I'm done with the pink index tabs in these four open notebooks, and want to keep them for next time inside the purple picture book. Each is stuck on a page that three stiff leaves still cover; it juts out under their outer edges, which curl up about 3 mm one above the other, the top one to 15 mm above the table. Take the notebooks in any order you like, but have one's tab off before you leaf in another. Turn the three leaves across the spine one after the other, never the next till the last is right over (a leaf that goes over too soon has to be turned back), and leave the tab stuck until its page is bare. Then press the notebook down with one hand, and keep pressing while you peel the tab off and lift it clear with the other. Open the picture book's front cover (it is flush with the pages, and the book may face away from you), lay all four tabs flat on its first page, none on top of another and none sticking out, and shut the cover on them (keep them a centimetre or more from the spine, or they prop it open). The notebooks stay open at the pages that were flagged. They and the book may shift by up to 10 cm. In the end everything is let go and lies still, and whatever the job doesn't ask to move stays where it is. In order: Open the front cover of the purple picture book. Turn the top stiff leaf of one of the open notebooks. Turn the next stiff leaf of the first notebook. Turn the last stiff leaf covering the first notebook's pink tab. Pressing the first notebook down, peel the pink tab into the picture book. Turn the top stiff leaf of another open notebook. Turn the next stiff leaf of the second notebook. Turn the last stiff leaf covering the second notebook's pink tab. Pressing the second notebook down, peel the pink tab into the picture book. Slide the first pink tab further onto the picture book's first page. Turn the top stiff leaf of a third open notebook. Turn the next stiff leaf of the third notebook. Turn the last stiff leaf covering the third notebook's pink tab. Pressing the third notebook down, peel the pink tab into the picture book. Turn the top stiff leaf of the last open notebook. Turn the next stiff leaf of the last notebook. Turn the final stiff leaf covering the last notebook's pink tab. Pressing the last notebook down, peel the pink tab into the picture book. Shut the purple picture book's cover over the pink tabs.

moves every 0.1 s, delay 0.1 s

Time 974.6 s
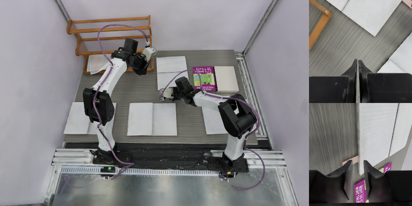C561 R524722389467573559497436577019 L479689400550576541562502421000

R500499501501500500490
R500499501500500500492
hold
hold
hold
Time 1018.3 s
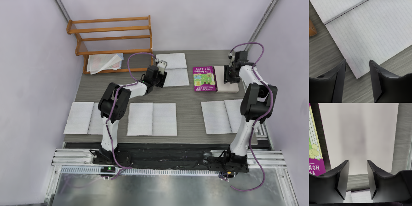C561 R603720404509588547600493493031 L499721410540554575588501453039

R433478527509502471500 L481482490505500498500
R430487526509503469500 L490486495504501498500
R433497526509504468500 L493491496
R438511524506504471500 L495493497
R442521521503503474500 L495492498
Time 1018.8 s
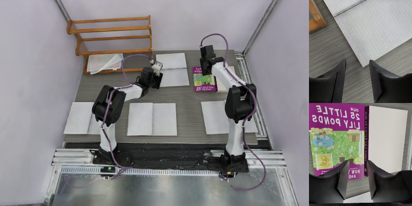C561 R572708414531574560593463498031 L494718407539552576589501454039

R453523516501503481500 L495492498
R463519513501503487500 L495492498
R478515508501504492500 L496492499
R487514507501503495500 L498492501
R495515503500503496500 L500495501
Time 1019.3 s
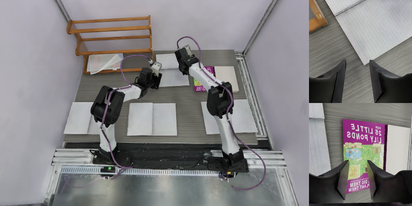C561 R553711421540565565585448499031 L493717406540551576588501453039

R498517501499503497500
R498518499498503497500 L500503499
R497518499498503497500 L500503499
R497519499498503497500 L500503499
R497519499498502497500 L500502500
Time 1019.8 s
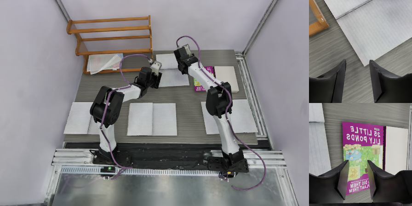C561 R553710422542564565585447497031 L493715406541549577588501453039

R497518498498502498500 L500502500
R498512498 L500502499
R500504499 L500502499
R501497501 L500502500
R501495502 L500502500
